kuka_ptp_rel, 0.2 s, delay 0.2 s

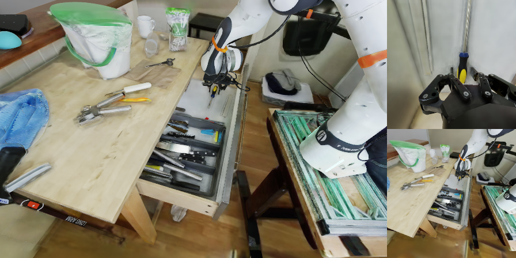R joints -32 51 -19 -111 31 162 32, 341 -497 -181, -2 -10 -99, 96 -27 1, 52. Camera 502 361 463, -5 -65 -76, -100 -1 7

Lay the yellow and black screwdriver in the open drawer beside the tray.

PTP_REL {A1 4.88, A2 -5.96, A3 -5.36, A4 -2.86, A5 -2.08, A6 -4.08, A7 1.57}
GRIP(88.0)
